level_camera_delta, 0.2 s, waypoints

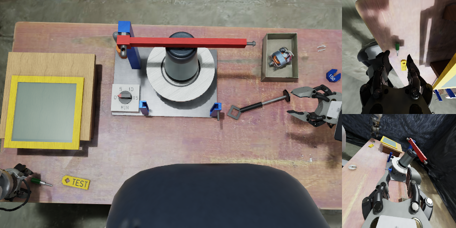R 301 780 165, -99 6 14, 9 -44 89, 44. L -435 988 -29, 0 100 3, 27 -3 96, 41. Camera 1067, 0 98 17, 100 0 0

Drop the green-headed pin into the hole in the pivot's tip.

R501501499500500501502 L497506496499500501499
